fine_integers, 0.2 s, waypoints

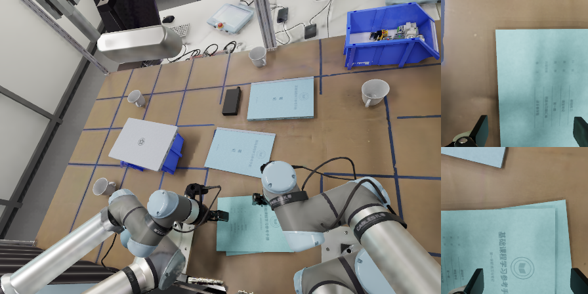R 158 -96 115, -2 15 -99, 12 -98 -15, 88. L 86 118 93, 2 -16 -99, 12 -98 16, 87. Camera 4 -215 927, 39 37 -84, 15 -93 -34
15823,-9647,11499,-29827,-1752,142,8760,8645,11834,9264,29793,1814,186,8737

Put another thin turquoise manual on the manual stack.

11325,-10782,9349,-29829,-1838,165,8760,8618,11832,9237,29791,1816,186,8732
